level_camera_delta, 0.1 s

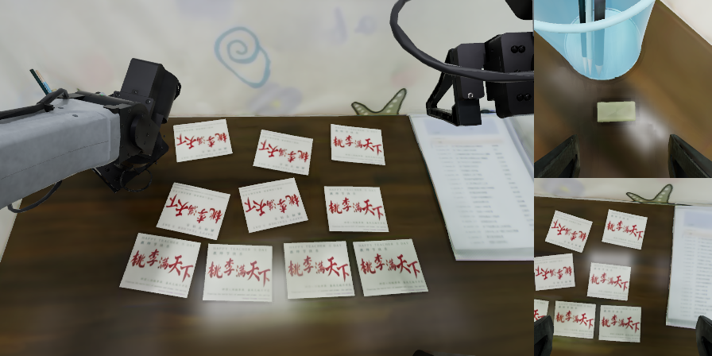R 238 252 245, -7 89 45, 99 1 13, 98. L -219 499 318, -42 82 38, 65 -2 76, 61. Camera 554, 5 87 50, 100 -5 0

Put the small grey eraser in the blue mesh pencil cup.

L495504499499499502499
